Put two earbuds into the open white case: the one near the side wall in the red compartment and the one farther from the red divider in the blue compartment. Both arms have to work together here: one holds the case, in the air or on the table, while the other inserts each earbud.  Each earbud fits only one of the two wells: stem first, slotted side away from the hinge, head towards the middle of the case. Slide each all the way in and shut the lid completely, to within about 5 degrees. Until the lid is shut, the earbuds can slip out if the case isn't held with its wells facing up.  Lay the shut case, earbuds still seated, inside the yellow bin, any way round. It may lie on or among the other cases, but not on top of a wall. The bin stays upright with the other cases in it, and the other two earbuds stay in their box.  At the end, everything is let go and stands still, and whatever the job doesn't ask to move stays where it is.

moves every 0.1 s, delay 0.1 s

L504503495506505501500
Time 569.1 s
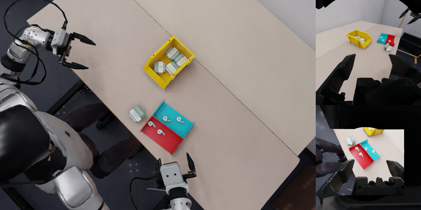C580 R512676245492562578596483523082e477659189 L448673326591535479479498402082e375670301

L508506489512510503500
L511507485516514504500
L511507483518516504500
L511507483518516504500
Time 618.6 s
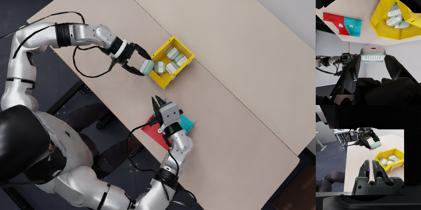C580 R495672292451524584587513547008e496650213 L494674311579548461543503590053e415639322

L518510514510482512490
L518510516510481511490
L518510517510481511490
L518509517510481511490
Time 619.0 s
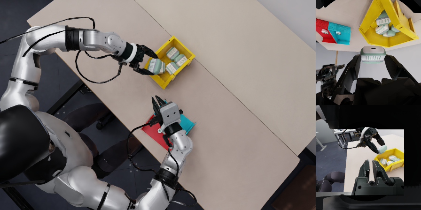C580 R495672292451524584587513547008e496650213 L501680315576563484524496597053e423636320

L511503515506487507490
L509502515506488506490
L511501514506488505490
L513501511507489506490
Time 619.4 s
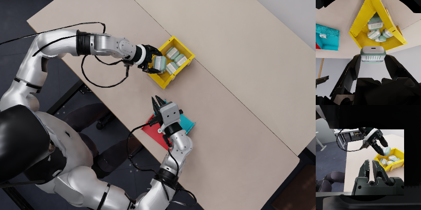C580 R495672292451524584587513547008e496650213 L505684319570572501510490599053e431636316

L507499511505491503490
L505498511504492503490
L505498510504493502490
L507498510505493503490
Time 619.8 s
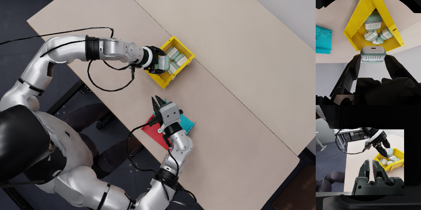C580 R495672292451524584587513547008e496650213 L508686320565576510502485599053e437637312

L507497510505493503490
L507497510505493503490
L505497511504493502490
L503496510503495501490
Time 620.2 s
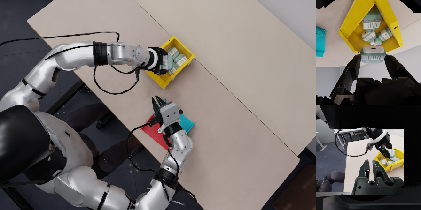C580 R495672292451524584587513547008e496650213 L511687322560578517496481598053e442637308

L501494508503497500490
L501493507503499499490
L501493506
L501493505
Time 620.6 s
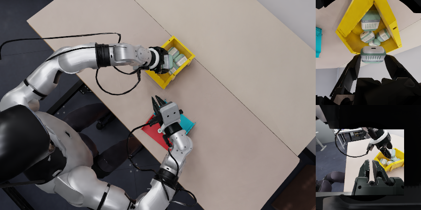C580 R495672292451524584587513547008e496650213 L511688323559579519494481598053e444638307

L501493504
L501495503
L501497502
L500499502
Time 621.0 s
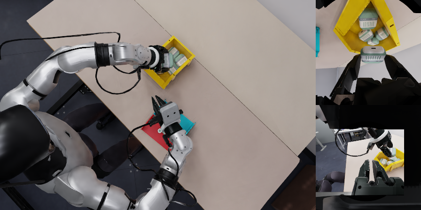C580 R495672292451524584587513547008e496650213 L511686324559578521494479598053e444637307

hold
hold
hold
hold
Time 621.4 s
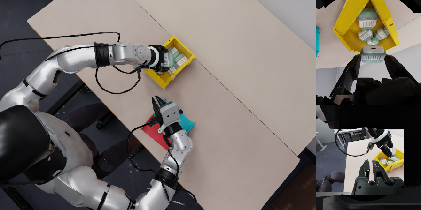C580 R495672292451524584587513547008e496650213 L511686324559578521493479598053e444637307

L500503500500501500490
L501506500500502500490
L501507500
L499510502500502501490
L499511501
L499510501
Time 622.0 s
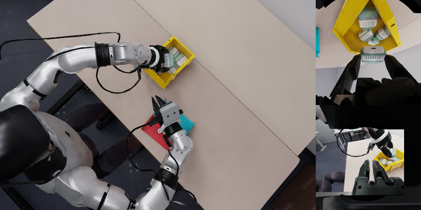C580 R495672292451524584587513547008e496650213 L512688324560577519495480598053e444638307

L499510500
L499510500
L499510500
L499510499
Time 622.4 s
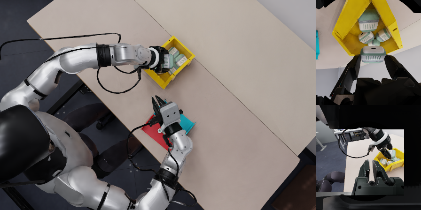C580 R495672292451524584587513547008e496650213 L512690324560577519496480598053e444639307

L499511500
L499510500
L499511499
L499511500
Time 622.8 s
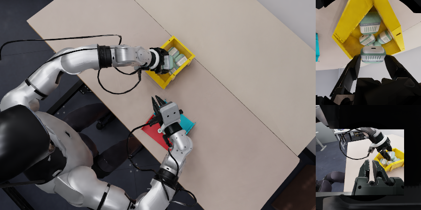C580 R495672292451524584587513547008e496650213 L512692324560578518496480598053e444641307

L499510500
L500510500
L499510501
L499510501
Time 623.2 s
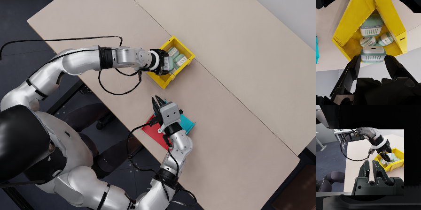C580 R495672292451524584587513547008e496650213 L512695324560577519496480598053e444642307

L499510501
L499511501
L499510500
L499510500
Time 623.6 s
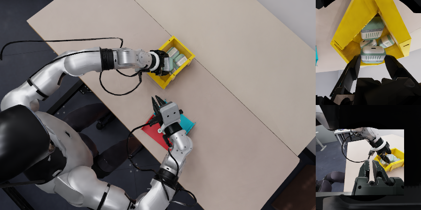C580 R495672292451524584587513547008e496650213 L512697324560577519496480598053e444644306

L499510500
L498510500
L498510500
L498511500
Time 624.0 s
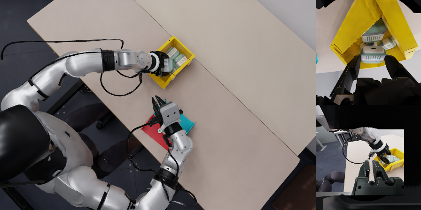C580 R495672292451524584587513547008e496650213 L512699324561577518496480598053e445646306

L499510500
L499507500
L499505501
L498505501
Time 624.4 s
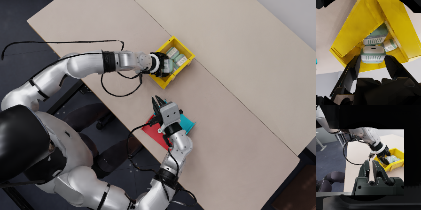C580 R495672292451524584587513547008e496650213 L512701323561577518496480598053e445647306

L498504501
L498504499
L498504500
L498504499
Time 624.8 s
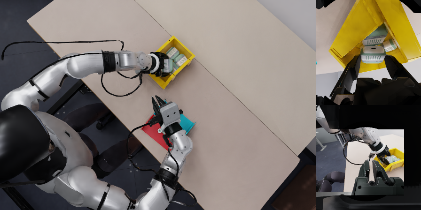C580 R495672292451524584587513547008e496650213 L512701324561577519496480598053e445647306

L499502500
L499502500
L499502500
L499502500
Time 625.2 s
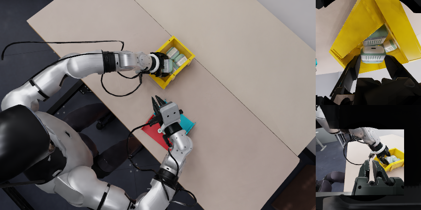C580 R495672292451524584587513547008e496650213 L512701324561577519496479598053e445647306

L499502500
L499502500
hold
hold
L500500500
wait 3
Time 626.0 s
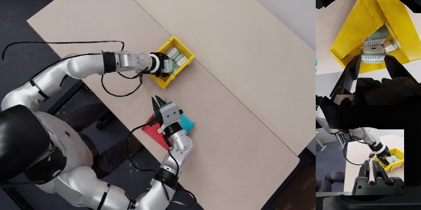C580 R495672292451524584587513547008e496650213 L512702324561577519496480598053e445647305

hold
L500500500500500500514
L500500500500500500505
hold
